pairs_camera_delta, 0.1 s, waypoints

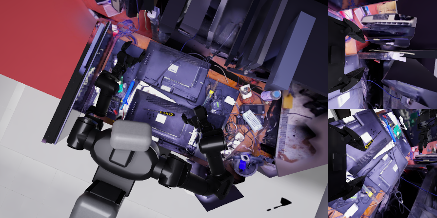R 165 4 1251, -26 -46 85, 91 -42 5, 92. L -157 -412 1270, 50 -80 33, 86 52 -3, 92. Camera 1462, 0 -4 -100

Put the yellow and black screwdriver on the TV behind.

R: position x=-11 y=+20 z=+4 rotation rx=-2.9 ry=+0.5 rz=-2.6
